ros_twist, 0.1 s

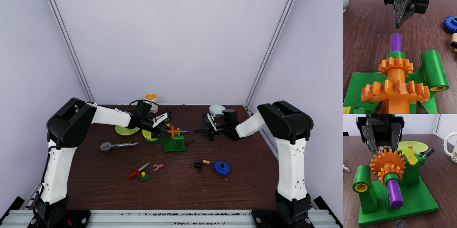R 388 -130 92, 12 97 -20, 99 -13 0, 0. L 377 12 92, 6 -86 -51, -100 -7 0, 33. Camera -171 6 665, 77 -1 -63, 0 -100 1

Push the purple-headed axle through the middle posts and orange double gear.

right_twist: {linear: {x: 0.000, y: 0.000, z: -0.017}, angular: {x: -0.02, y: 0.05, z: -0.01}}
right_gripper: {position: 0.000}
left_twist: {linear: {x: 0.000, y: 0.000, z: 0.000}, angular: {x: 0.00, y: 0.00, z: 0.00}}
left_gripper: {position: 0.033}
